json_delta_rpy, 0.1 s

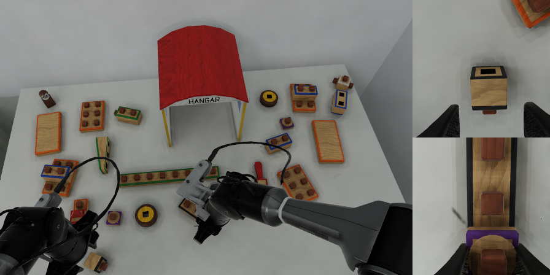R 244 -1 37, 11 14 -98, 76 -65 -1, 31. L 185 268 83, -1 0 -100, 87 -50 -1, 44. Camera 31 36 772, 50 -6 -86, -11 -99 0

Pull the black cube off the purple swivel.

{"right": {"position": {"x": -0.2, "y": -0.4, "z": 0.7}, "rotation": {"roll": 0.0, "pitch": -0.3, "yaw": -0.1}, "grip": 0.48}, "left": {"grip": 0.48}}
